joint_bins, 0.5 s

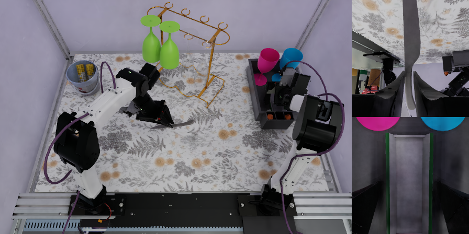R joints -18 113 62 7 -14 -12, 463 -423 25, 75 1 -66, 1 -100 0, 85. L joints -29 102 89 -72 25 -100, 258 46 154, -14 -39 -91, 94 -34 1, 13. Camera -173 11 945, 50 1 -86, 1 -100 -1

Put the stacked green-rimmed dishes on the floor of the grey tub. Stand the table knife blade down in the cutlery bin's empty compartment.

128 107 157 76 128 128 240 128 128 128 128 128 128 0
